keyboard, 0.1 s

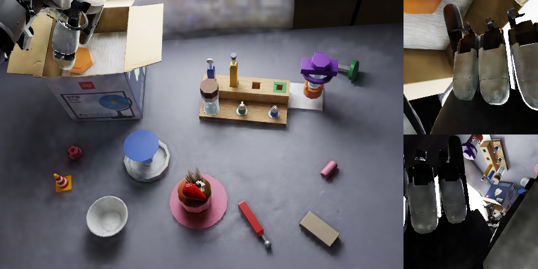R 274 467 214, 0 100 1, 13 1 -99, 93, tips 34 133 69, 38 10 77, 22 73 5, 37 71 -9, 48 71 -25. L -269 576 489, 24 92 -32, 17 28 94, 56, tips 43 -113 72, 43 -31 76, 22 -72 11, 34 -72 -3, 47 -70 -18. Camera 712, -7 88 47, 100 8 0

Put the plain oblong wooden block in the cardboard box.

L> d8 r14 s3 l1 z6
